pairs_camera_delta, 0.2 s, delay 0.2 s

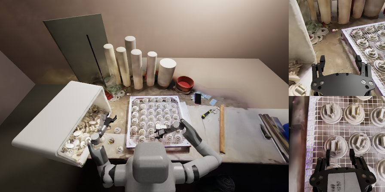R 110 364 1048, -68 49 55, -4 -78 63, 43. L -305 184 1048, 25 -58 78, 97 21 -15, 70. Camera 1158, 1 -63 -78

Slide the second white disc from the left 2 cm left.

R: position x=-14 y=+12 z=+6 rotation rx=-0.1 ry=+0.8 rz=+0.8 grip=-1
